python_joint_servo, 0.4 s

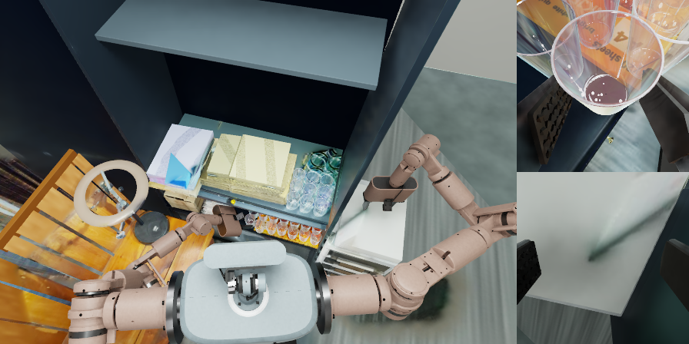R joints -14 25 32 -105 90 110 -138, 346 -493 393, -1 2 -100, 6 100 2, 82. L joints -105 -92 144 -70 -36 40 35, 452 2 56, 21 -68 -71, -96 -29 0, 47. Camera -127 -18 1483, 51 -3 -86, -6 -100 0
right.servo_j([-0.246, 0.431, 0.566, -1.840, 1.578, 1.921, -2.407])
right.gripper.move(0.082)
left.servo_j([-1.838, -1.597, 2.511, -1.218, -0.630, 0.697, 0.618])
left.gripper.move(0.047)

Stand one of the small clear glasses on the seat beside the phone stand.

left.servo_j([-1.678, -1.593, 2.466, -1.437, -0.304, 0.761, 0.336])
left.gripper.move(0.042)
